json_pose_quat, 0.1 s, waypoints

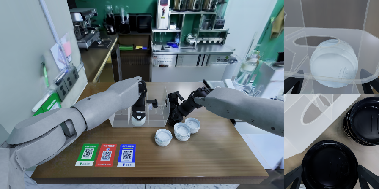R 747 -145 73, 33 37 -87, 71 -70 -3, 80. L 759 77 65, 12 0 -99, -99 0 -12, 85. Base. Camera 155 60 635, 81 0 -58, 0 -100 0
{"right": {"position": [0.747, -0.145, 0.073], "rotation": [0.112, -0.893, -0.368, -0.233], "gripper": 0.080}, "left": {"position": [0.759, 0.077, 0.065], "rotation": [0.044, -0.706, 0.706, -0.042], "gripper": 0.085}, "base": [0.000, 0.000, 0.000]}

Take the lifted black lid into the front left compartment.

{"right": {"position": [0.746, -0.147, 0.081], "rotation": [0.114, -0.892, -0.368, -0.235], "gripper": 0.076}, "left": {"position": [0.755, 0.075, 0.069], "rotation": [0.043, -0.704, 0.708, -0.038]}}
